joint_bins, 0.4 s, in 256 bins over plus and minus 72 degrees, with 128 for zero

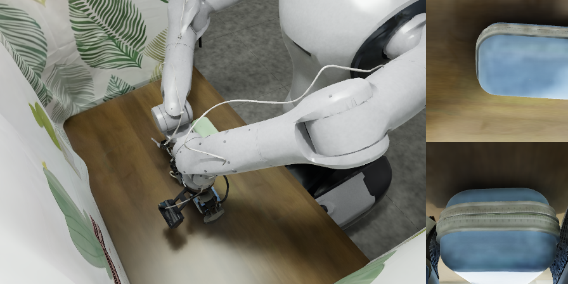R joints -15 -68 -11 -71 148 31 -42, 422 -26 20, -1 34 -94, -100 1 1, 83. L joints -15 -82 48 -71 -71 36 -33, 450 97 81, 0 0 -100, 9 -100 0, 120. Camera 587 410 873, -28 -50 -82, -87 50 -1

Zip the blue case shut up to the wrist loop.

127 127 128 130 127 129 130 128 129 123 130 134 133 122 122 255
